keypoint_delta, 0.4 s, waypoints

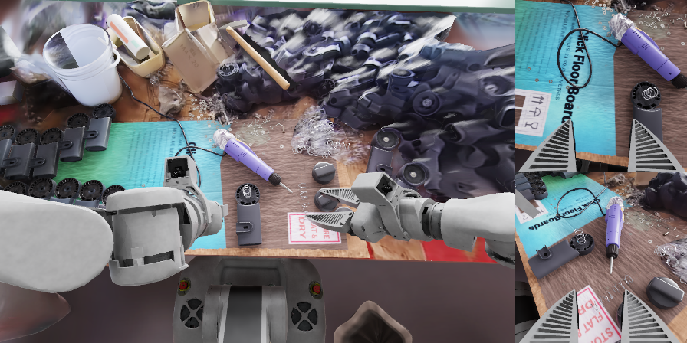R 135 611 186, -56 76 33, 57 6 82, 62. L -125 581 165, -4 95 32, 99 0 12, 79. Camera 700, -1 91 41, 100 1 0

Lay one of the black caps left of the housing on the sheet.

R523490489524526495553523497 L428477541501500503494501490
